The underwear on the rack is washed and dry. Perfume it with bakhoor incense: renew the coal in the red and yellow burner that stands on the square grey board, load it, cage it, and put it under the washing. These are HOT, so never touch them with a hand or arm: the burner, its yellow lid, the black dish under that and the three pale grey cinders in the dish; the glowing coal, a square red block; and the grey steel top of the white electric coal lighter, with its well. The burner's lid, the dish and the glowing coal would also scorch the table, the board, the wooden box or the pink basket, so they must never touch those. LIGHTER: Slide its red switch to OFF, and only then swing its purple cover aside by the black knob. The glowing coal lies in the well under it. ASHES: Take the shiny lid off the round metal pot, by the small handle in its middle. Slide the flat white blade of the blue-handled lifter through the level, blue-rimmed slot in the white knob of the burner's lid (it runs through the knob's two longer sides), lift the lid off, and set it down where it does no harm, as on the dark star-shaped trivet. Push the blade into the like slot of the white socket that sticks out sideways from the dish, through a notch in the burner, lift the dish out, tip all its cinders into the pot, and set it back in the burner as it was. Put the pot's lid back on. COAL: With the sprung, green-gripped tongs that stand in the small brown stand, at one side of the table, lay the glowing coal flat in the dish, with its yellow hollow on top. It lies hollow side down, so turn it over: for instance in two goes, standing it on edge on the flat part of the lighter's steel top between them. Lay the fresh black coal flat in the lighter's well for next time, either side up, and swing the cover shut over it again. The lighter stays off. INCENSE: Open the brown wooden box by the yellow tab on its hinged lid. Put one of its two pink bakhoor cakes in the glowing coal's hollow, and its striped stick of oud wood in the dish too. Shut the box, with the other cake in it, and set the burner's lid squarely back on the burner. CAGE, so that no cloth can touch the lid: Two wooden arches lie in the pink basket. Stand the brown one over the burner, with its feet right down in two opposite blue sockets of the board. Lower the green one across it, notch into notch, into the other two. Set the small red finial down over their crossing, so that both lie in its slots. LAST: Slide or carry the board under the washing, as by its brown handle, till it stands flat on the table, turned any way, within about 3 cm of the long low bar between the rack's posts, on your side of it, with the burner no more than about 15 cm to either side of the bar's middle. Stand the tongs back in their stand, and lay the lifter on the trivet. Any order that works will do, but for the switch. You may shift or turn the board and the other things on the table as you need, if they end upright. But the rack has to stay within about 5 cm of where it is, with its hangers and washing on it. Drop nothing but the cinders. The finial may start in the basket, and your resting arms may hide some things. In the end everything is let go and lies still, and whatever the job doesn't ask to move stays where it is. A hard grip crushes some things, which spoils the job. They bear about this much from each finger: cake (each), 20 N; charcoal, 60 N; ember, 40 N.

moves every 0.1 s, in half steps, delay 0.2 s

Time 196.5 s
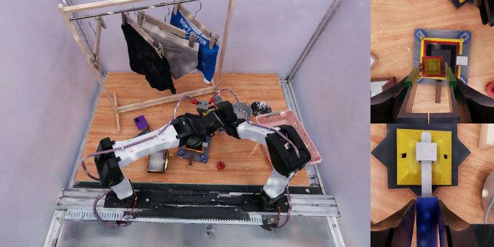C560 R540731389479567571592488538025 L511695356507570571598508483044

L535524518491510486500
L528526517491510486500
L514530508493508487500
L506524503494508489500
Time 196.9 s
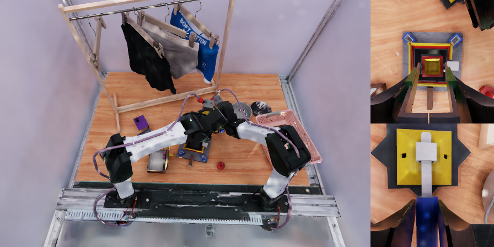C560 R540731389479567571592488538025 L515700358509573568598506480044

L501514499497506489500
L500498500500506486500
L504484501503506483500
L503476503501504482500
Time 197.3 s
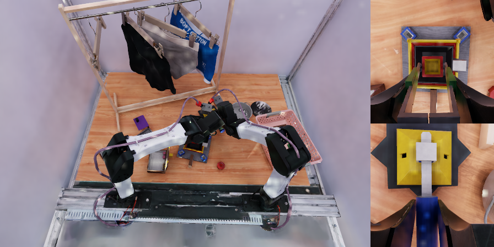C560 R540731389479567571592488538025 L512708357507576565597509479044

L504474504503504480500
L503478503503504483500
L503480503501504484500
L510476504501504484500
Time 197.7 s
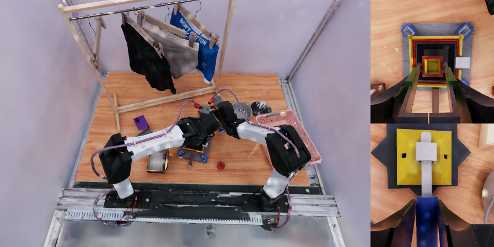C560 R540731389479567571592488538025 L511709357509576565597507478044

L514472506503504483500
L514472506503504483500
L513472507501504484500
L513470507501502484500
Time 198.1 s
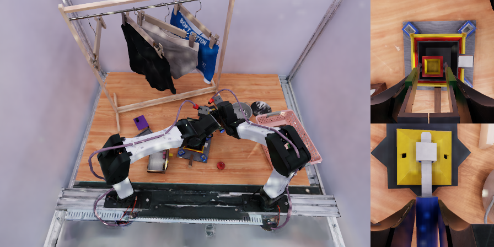C560 R540731389479567571592488538025 L510709356509576565597507478044

L513472507503502486500
L511480503501502490500
L510488501501502493500
L507496501
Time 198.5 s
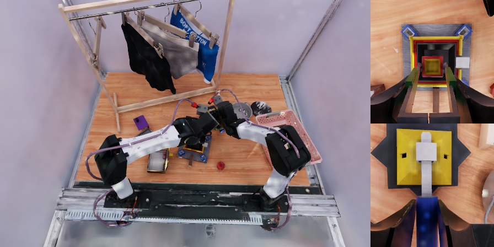C560 R540731389479567571592488538025 L511706357513575565597502478044

L504498501
hold
hold
hold
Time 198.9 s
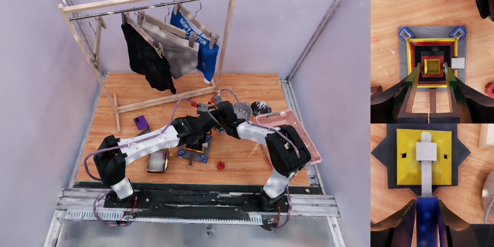C560 R540731389479567571592488538025 L511706357515574565597500477044

L501508504
L503516506497500500500
L503516506
L503522503
L499528501
L499534499
L496540499496500507500
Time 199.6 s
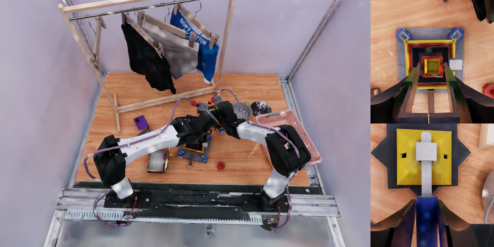C560 R540731389479567571592488538025 L513705358517574565597498477044

L494544497496500507500
L494542497496500507500
L494542497496500507500
L494536497496500507500
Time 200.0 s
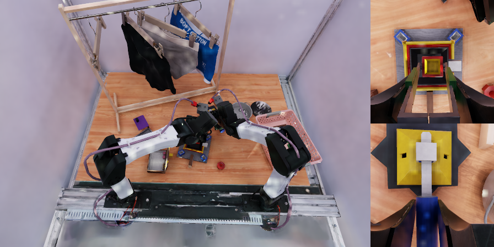C560 R540731389479567571592488538025 L513707358517574565597498477044

L494532497496500507500
L494532497496500507500
L493532496494500508500
L493530496494500508500
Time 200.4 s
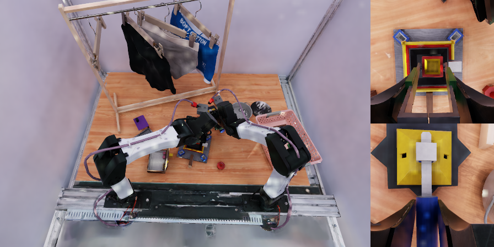C560 R540731389479567571592488538025 L513708358517574565597498477044

L496522499496500507500
L496512499
L497502497
L497500497
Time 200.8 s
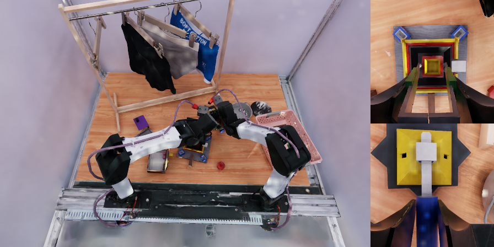C560 R540731389479567571592488538025 L512711358515575564597501477044

hold
hold
hold
hold
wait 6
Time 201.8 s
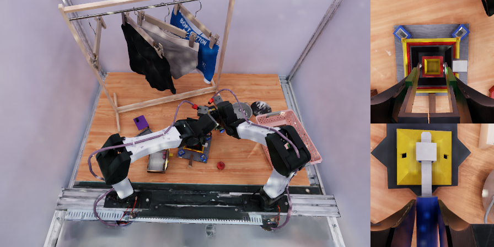C560 R540731389479567571592488538025 L512712358515576564597501477044

hold
hold
L499498501501500499514
hold
L501498501501500499496
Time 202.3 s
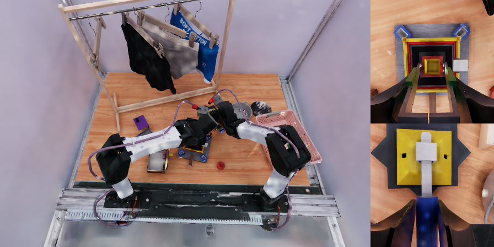C560 R540731389479567571592488538025 L512712358514576564597501477047

L504494501501500499486
L503494503503500497489
L503494503
L503494503
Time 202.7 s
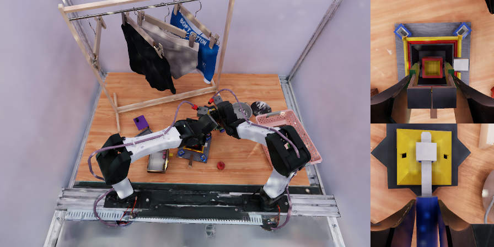C560 R540731389479567571592488538025 L511712357514576563597502477045

L503494503
L503494503
L501494504
L501494501
L500494503
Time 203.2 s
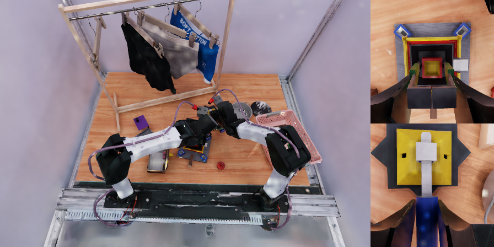C560 R540731389479567571592488538025 L512712358514576564597501477045

L500496500
hold
hold
hold
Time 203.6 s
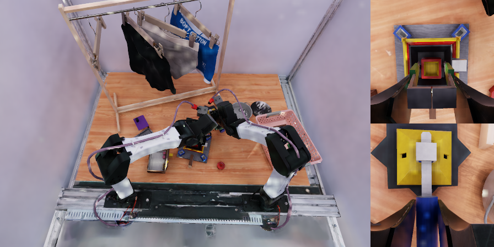C560 R540731389479567571592488538025 L512712358515575564597500477045

hold
L499494501
L499488501
L499482501
L500478500
L500472500
L500466500
L501456501
L501450501
L496436499497502503500
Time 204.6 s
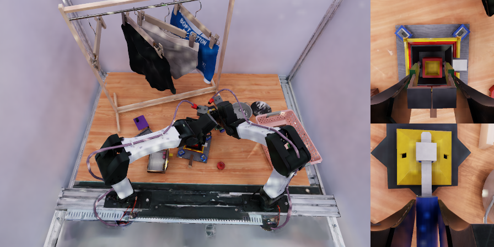C560 R540731389479567571592488538025 L512709358515575564597501477045

L492426494494506506500
L477410489487518516500
L465404479480528523500
L453414470472540528500
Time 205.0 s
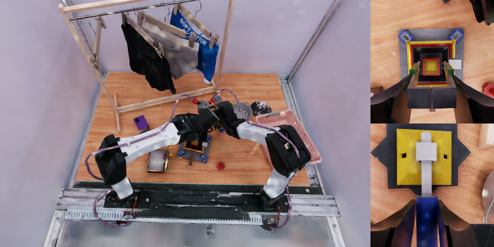C560 R540731389479567571592488538025 L512699359516575565597501475045

L448436459465546533500
L443464452459552535500
L446482449456556535500
L449496449456560533492
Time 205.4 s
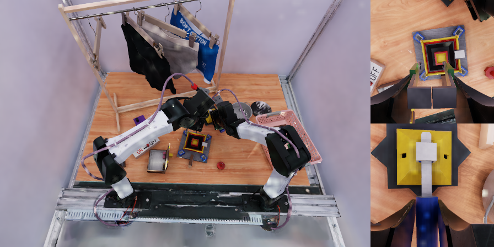C560 R540731389479567571592488538025 L505681358520581556591507458045

L453498448458562526492
L453500448459564518493
L457500449460564511500
L459506451462566504500
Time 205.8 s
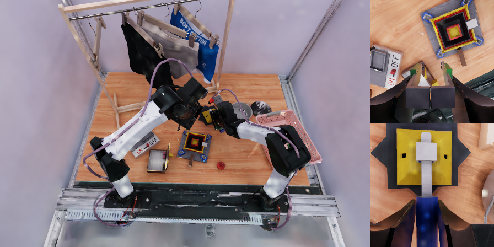C560 R540731389479567571592488538025 L497678355521589541579509440041

L462508448466566497500
L463512446469568489506
L463516444473568482500
L463526444477566475500
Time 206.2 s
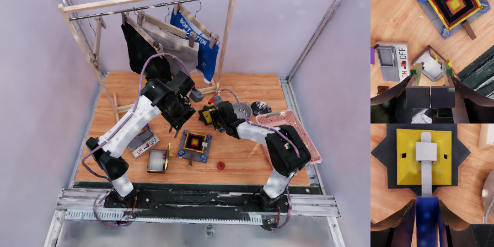C560 R540731389479567571592488538025 L489679353527593524561503421041

L467532448482566470500
L474544452486564463500
L486548460493562456500
L491558466498560451500
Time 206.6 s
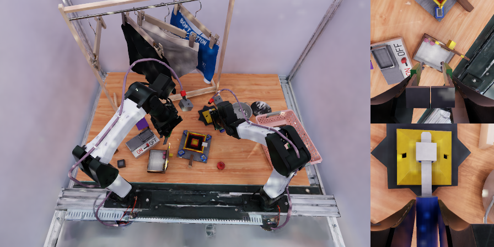C560 R540731389479567571592488538025 L478684347537592509540493409041

L494560469504558445500
L510538479504546453500
L516540482510540453500
L518542484511538452500
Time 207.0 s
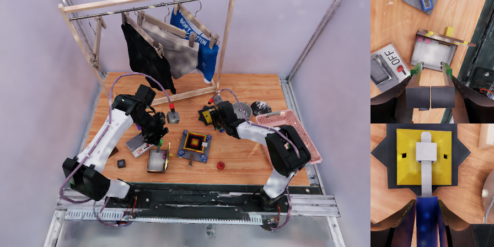C560 R540731389479567571592488538025 L470696343551586500520488403041

L513550479508532455500
L510542484508526458500
L521532490508524460500
L525526489506522463500
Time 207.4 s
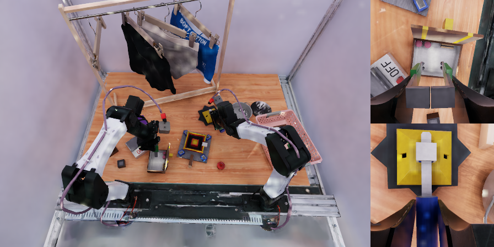C560 R540731389479567571592488538025 L467706341562578499507493400041

L525518489504518467500
L525512489501514470500
L524508487500512472500
L524504487497510472500
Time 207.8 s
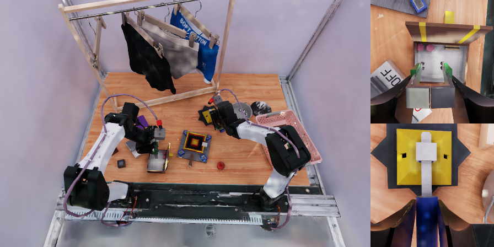C560 R540731389479567571592488538025 L466711341567574498500498400041

L523504486496508473500
L524502484494508475500
L524504482493508476500
L524498482491506477500
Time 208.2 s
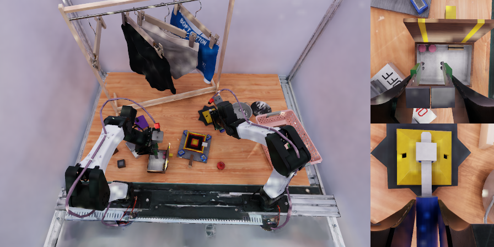C560 R540731389479567571592488538025 L465714341570572499497501400041

L525494483491506477500
L525490483490504479500
L527488484487504479500
L527488482487502479500
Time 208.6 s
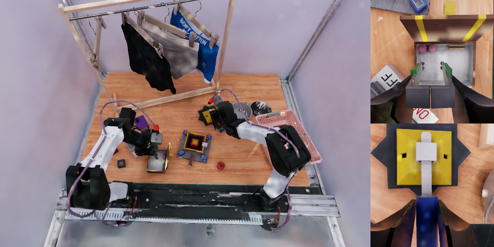C560 R540731389479567571592488538025 L465715341570571499495503400041

L527488482486502480500
L523490483487502482500
L520492486487502484500
L514494486489500489500
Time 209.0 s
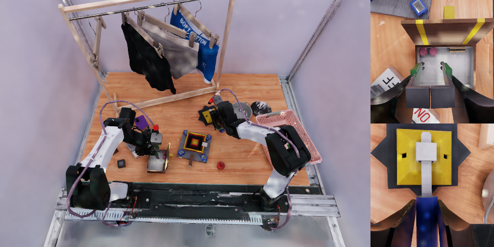C560 R540731389479567571592488538025 L467714341573568498495502400041

L511494489491500492500
L507494493
L501496496
hold
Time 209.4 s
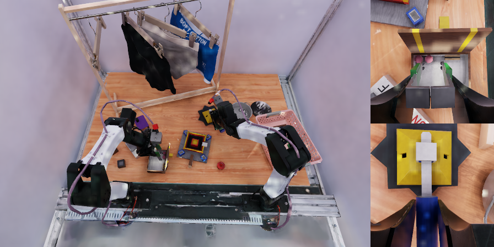C560 R540731389479567571592488538025 L469714339576564495494499400041

hold
hold
hold
hold
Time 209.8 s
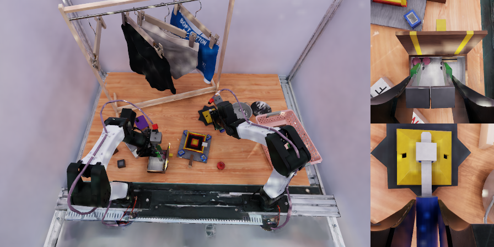C560 R540731389479567571592488538025 L468714339577564494495498400041

hold
L497506506506500500500
L496512507508500500500
L496520507508500500500
L499524507508500500500
L499524510508500500500
L500522511508500500500
L500522511508500500500
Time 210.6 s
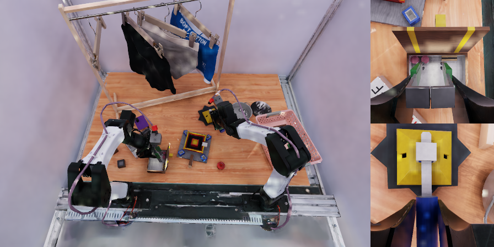C560 R540731389479567571592488538025 L468717338577564495495498400041

L500524511507500499500
L500524508506500500500
L500524506503500500500
L501518501
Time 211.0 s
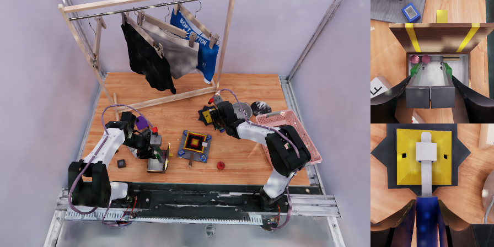C560 R540731389479567571592488538025 L468720339577564496496499400041

L501512504
L500508506
L500508503503502500504
L500508500
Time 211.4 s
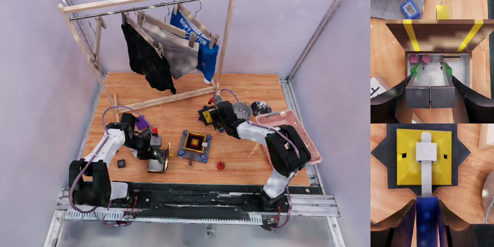C560 R540731389479567571592488538025 L468721339577564496496499400041

L501508496
L500506492
L500506492
L500502492
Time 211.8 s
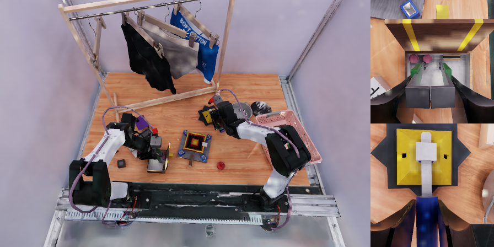C560 R540731389479567571592488538025 L468721338577564495495498400039

L500502494
L500500497
hold
hold
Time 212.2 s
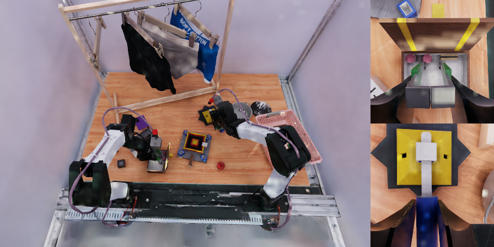C560 R540731389479567571592488538025 L468721337577564495495498400039

hold
L500500506
L501498513
L501498516
L507496516
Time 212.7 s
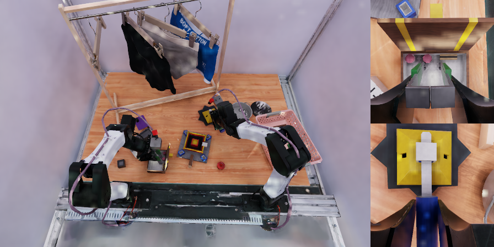C560 R540731389479567571592488538025 L468722337577564495495499400039

L510496518
L517496517
L521496516
L518496513
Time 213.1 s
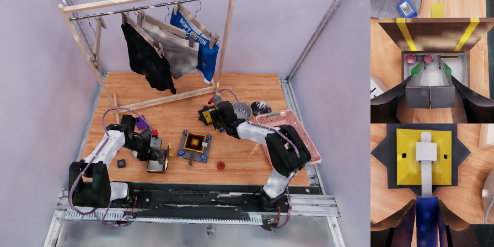C560 R540731389479567571592488538025 L468722338577564496495499400039

L513496513
L507496510
L507496510
L506496508
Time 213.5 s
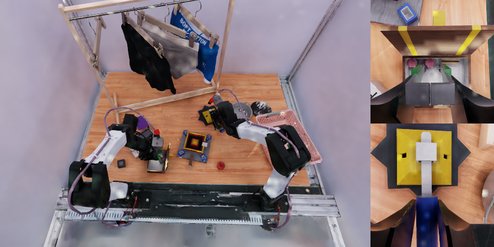C560 R540731389479567571592488538025 L470722338577564495495499400039

L506496508
L506496508
L503496508
L503496508
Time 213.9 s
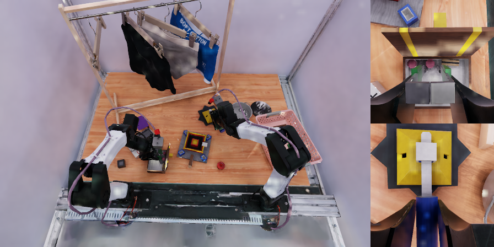C560 R540731389479567571592488538025 L470722338577563495495498400039

L500496508
L500498506
hold
hold
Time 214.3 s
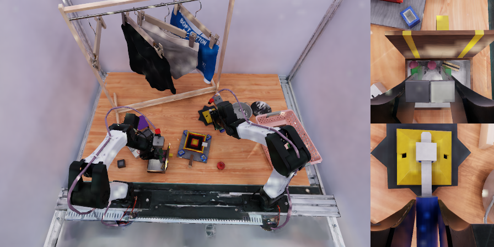C560 R540731389479567571592488538025 L471721339577563496495500400039

hold
L497500503
L496498504
L496498504
L494498503
L496500501
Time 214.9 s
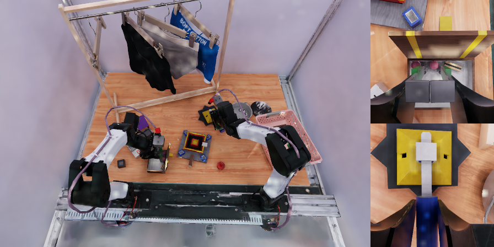C560 R540731389479567571592488538025 L471721340577563496495499400039

L494500500
L497500500
L501500501
L504500499
L507500499
L508502497
L508502497
L507502499
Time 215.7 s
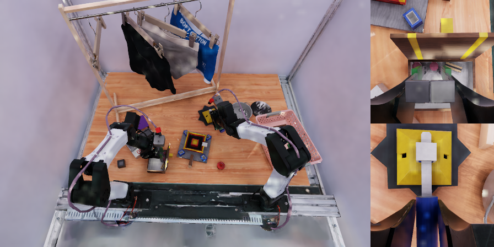C560 R540731389479567571592488538025 L472721340577563495494499400039

L503502497
hold
L499502496
L499502496
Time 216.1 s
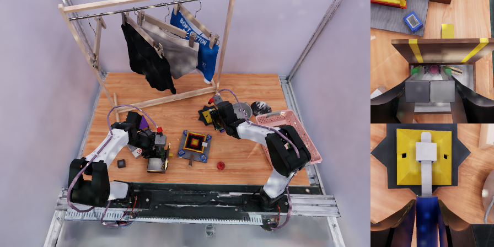C560 R540731389479567571592488538025 L472721340577563495495499400039

L499502496
L499502496
L499504496
L499506496
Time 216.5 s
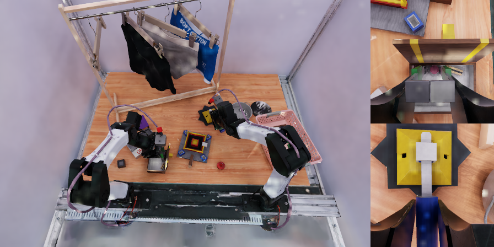C560 R540731389479567571592488538025 L473720340577563496495500400039

L497508494
L499506496
L500504497
hold
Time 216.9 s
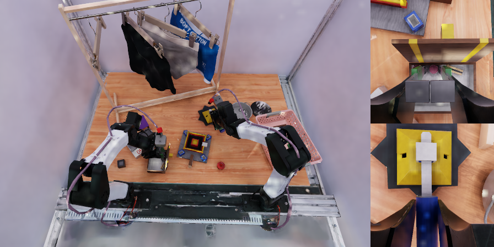C560 R540731389479567571592488538025 L472721339577564496495499400039

hold
L500500500500500500490
hold
L500500500500500500463
L500500500500500500464
